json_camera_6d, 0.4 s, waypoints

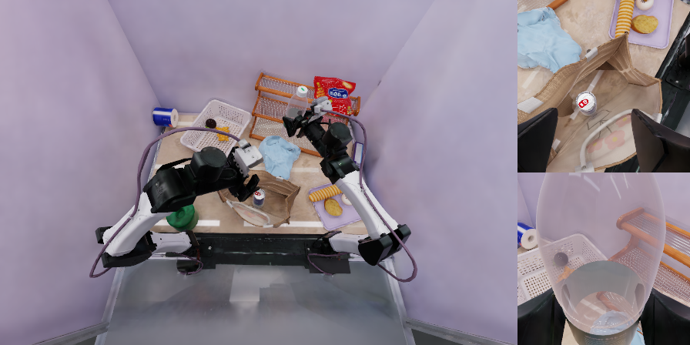R 121 -203 718, -52 -81 28, 85 -45 27, 58. L -21 15 613, 74 -18 65, 52 77 -38, 65. Camera 967, 5 -45 -89
{"right": {"position": [0.121, -0.203, 0.718], "rotation": [0.088, -0.376, -0.922, 0.852, -0.451, 0.265], "gripper": 0.058}, "left": {"position": [-0.021, 0.015, 0.613], "rotation": [0.432, -0.614, -0.660, 0.516, 0.769, -0.377], "gripper": 0.065}}

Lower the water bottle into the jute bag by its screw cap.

{"right": {"position": [0.100, -0.144, 0.685], "rotation": [0.122, -0.378, -0.918, 0.715, -0.608, 0.346], "gripper": 0.047}, "left": {"position": [-0.013, 0.015, 0.587], "rotation": [0.427, -0.550, -0.718, 0.384, 0.829, -0.407], "gripper": 0.064}}
